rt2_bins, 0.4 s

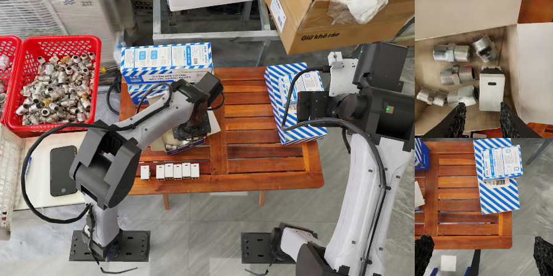R 274 -268 316, 47 2 -88, 2 -100 -1, 94. L 313 20 55, 6 4 -100, 20 -98 -2, 34. Camera -17 -25 900, 35 0 -94, 1 -100 1

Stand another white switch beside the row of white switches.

0 128 128 128 128 128 128 0 129 128 121 128 128 128 164
